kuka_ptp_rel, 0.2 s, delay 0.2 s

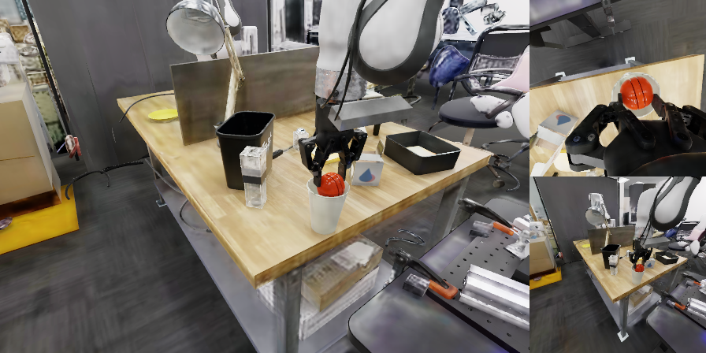R joints 41 2 -18 -157 0 160 36, 369 155 130, 0 0 -100, 26 97 0, 53. Camera 9 565 444, 71 -49 -50, -58 -82 -3

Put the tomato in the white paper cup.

PTP_REL {A1 -0.09, A2 1.12, A3 0.29, A4 0.11, A5 1.18, A6 0.94, A7 -0.90}
GRIP(12.9)
